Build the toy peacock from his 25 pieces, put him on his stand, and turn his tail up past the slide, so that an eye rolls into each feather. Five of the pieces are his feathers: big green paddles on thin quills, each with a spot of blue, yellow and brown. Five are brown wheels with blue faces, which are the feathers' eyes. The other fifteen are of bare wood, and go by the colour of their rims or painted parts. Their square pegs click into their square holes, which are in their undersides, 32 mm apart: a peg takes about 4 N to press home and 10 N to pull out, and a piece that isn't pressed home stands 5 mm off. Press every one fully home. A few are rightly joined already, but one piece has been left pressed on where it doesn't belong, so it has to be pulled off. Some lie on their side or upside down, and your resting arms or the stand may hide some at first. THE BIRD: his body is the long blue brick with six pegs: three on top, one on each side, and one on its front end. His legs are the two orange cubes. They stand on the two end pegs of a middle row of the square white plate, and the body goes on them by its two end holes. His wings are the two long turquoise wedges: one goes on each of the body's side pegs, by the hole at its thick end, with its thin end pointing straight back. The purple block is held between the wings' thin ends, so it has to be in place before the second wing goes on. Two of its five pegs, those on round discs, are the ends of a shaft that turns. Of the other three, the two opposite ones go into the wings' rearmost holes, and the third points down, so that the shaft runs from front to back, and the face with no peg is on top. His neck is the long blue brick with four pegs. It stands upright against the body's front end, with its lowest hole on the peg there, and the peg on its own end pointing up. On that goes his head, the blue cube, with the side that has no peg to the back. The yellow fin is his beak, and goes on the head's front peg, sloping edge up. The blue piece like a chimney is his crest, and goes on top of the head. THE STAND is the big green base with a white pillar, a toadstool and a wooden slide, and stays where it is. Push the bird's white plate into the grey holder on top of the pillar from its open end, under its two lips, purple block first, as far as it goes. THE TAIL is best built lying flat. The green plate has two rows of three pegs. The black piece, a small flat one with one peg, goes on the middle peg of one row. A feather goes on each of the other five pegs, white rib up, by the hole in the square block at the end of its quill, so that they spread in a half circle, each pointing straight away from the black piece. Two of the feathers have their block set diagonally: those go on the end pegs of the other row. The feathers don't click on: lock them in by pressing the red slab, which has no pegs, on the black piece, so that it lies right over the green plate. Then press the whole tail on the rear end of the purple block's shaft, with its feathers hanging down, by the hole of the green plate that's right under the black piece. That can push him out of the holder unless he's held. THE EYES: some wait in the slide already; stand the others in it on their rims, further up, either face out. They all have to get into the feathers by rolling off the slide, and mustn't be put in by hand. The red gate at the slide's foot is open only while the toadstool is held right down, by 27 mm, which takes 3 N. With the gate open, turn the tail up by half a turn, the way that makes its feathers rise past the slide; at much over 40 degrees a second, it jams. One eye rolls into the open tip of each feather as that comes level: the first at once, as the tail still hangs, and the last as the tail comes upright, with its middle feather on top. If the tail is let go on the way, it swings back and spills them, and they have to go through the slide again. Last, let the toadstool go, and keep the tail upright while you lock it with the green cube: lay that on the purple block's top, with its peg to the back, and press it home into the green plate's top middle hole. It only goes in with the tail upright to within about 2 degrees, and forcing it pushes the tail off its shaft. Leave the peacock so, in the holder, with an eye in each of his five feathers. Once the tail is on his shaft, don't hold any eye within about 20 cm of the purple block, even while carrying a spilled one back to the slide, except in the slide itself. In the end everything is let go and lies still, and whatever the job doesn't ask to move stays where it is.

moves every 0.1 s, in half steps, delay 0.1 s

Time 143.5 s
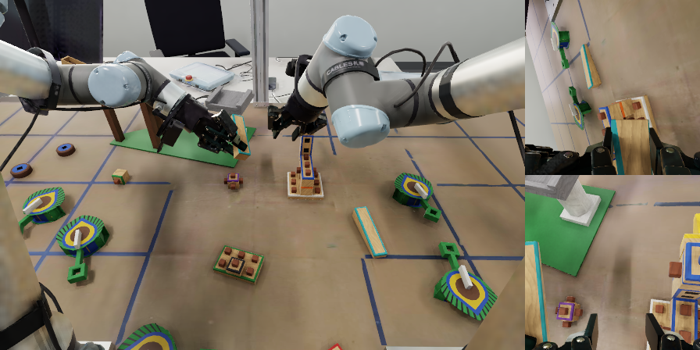C542 R502603406464585538593531519046 L486610395579558479448580529032

R344456538488462538500
R396470523492474526500
R442484511496486514500
R470494504498494506500
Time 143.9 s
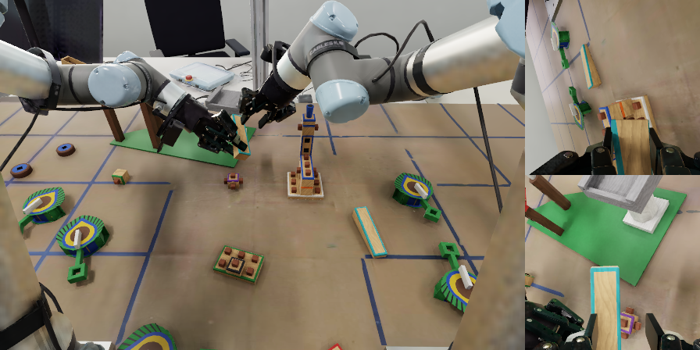C542 R487598410449581529585543529046 L486610395579558479448580529032

R486500500
R492502500
R496504500
hold
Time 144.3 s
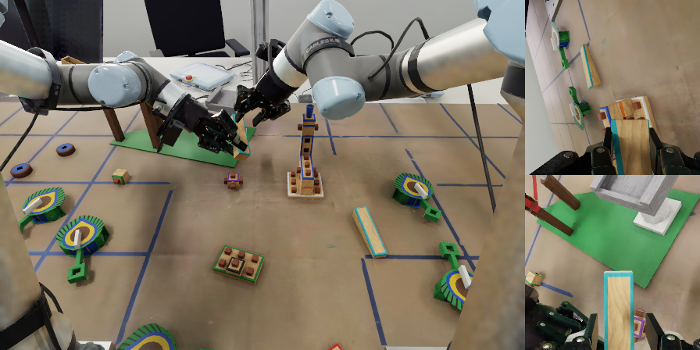C542 R486598410448581529585544530046 L486610395579558479448580529032

hold
hold
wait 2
R498504500500500500507
R494510502500500500507
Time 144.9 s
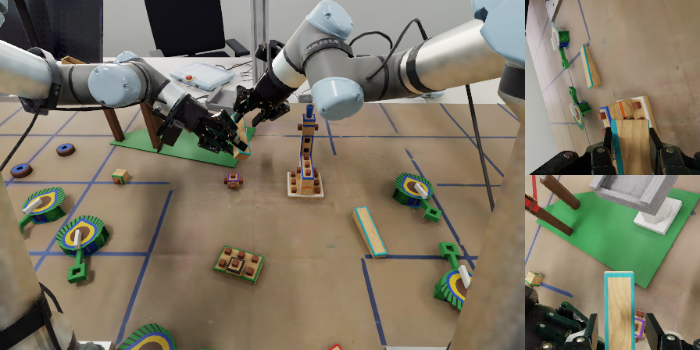C542 R486598410448581529585544529046 L486610395579558479448581529032

R492514504500500500507
R490516504500500500507
R488516504
R488514504
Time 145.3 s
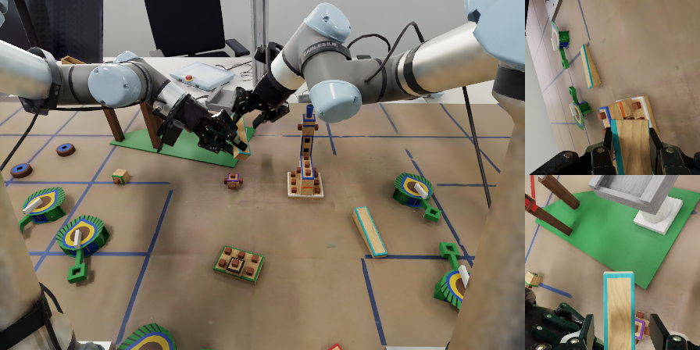C542 R485600411448581529585544529053 L486610395579558479448581529032

R488512506
R490512506
R490510506
R492510504
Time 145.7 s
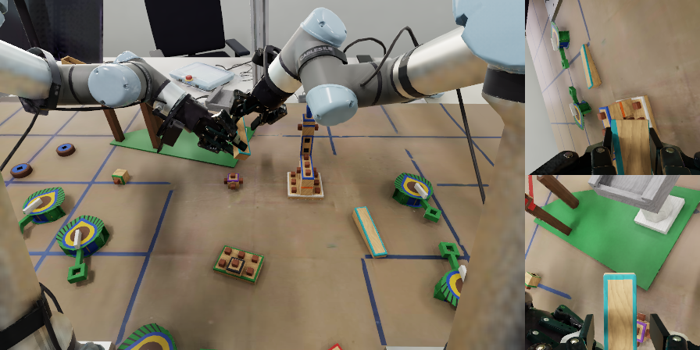C542 R484602411449581529585544529053 L486610395579558479448581529032

R492508504
R494506504
R494506504
R494506504
